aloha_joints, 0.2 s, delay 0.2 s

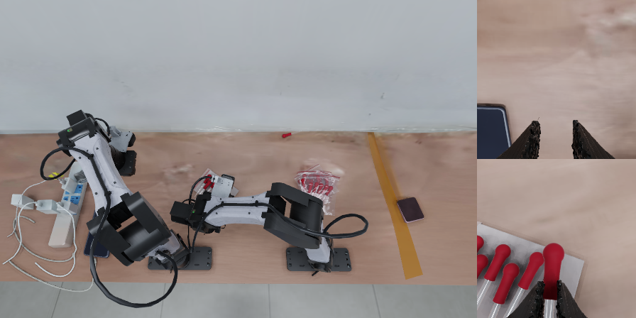R joints 77 113 74 -54 49 95, 203 80 68, 73 -22 -65, -29 -96 -1, 11. L joints 37 84 79 -78 6 36, 227 370 179, 17 0 -99, 0 -100 0, 25. Camera -105 28 859, 48 1 -88, 1 -100 -1
[0.647, 1.460, 1.383, -1.355, 0.109, 0.629, 0.27, 1.341, 1.966, 1.285, -0.938, 0.860, 1.656, 0.12]

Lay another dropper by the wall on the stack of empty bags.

[0.647, 1.460, 1.383, -1.355, 0.109, 0.629, 0.26, 1.331, 2.007, 1.294, -0.941, 0.801, 1.633, 0.00]
